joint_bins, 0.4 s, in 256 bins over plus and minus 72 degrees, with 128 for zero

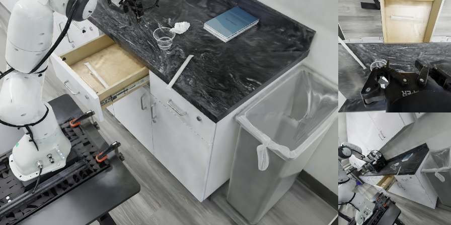R joints -31 23 61 -113 -28 128 40, 563 259 149, 11 2 -99, -4 100 2, 87. Camera -106 -845 1008, 40 51 -76, 79 -62 0

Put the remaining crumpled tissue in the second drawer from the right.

142 151 114 167 121 119 115 254
